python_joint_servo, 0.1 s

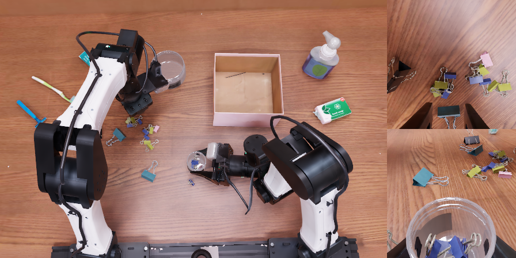R joints 29 121 20 74 -48 -20, 235 21 31, 17 94 -30, 98 -18 -1, 50. L joints -10 116 93 -67 1 45, 379 180 93, 0 -2 -100, -82 -57 1, 26. Camera 25 32 908, 33 0 -94, -3 -100 -1
right.servo_j([0.509, 2.112, 0.355, 1.294, -0.841, -0.343])
right.gripper.move(0.050)
left.servo_j([-0.173, 2.032, 1.623, -1.162, 0.015, 0.794])
left.gripper.move(0.026)

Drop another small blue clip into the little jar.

right.gripper.move(0.045)
left.servo_j([-0.166, 2.062, 1.550, -1.083, -0.009, 0.835])
left.gripper.move(0.025)
